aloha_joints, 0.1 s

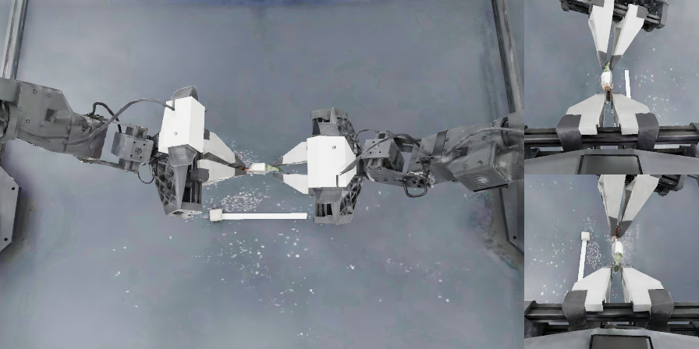R joints -6 6 47 19 -19 -35, 52 -40 95, 15 80 -58, 96 2 27, 9. L joints 11 4 46 35 -16 -26, 50 39 100, -1 -80 -59, -100 0 2, 4. Camera -169 -9 788, 29 1 -96, 0 -100 -1
[0.199, 0.075, 0.806, 0.603, -0.276, -0.452, 0.07, -0.101, 0.102, 0.824, 0.340, -0.337, -0.607, 0.14]

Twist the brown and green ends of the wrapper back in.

[0.198, 0.075, 0.806, 0.604, -0.276, -0.452, 0.00, -0.104, 0.099, 0.828, 0.331, -0.338, -0.600, 0.00]
